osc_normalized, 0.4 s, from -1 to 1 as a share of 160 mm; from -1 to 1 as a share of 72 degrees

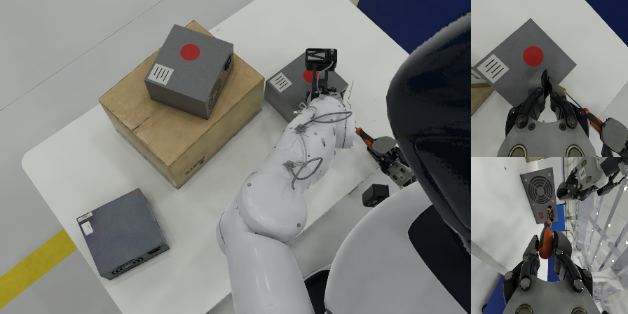R 242 -308 60, 100 -1 0, 0 -17 99, 24. L 416 -292 109, 43 -59 -68, -72 -68 13, 0. Camera 145 224 1082, 27 -23 -93, -66 -76 0

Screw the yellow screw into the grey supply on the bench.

[0.060, -0.001, 0.007, 0.000, 0.000, 0.000, 1.00, 0.004, 0.001, -0.044, 0.003, -0.004, -0.003, 1.00]
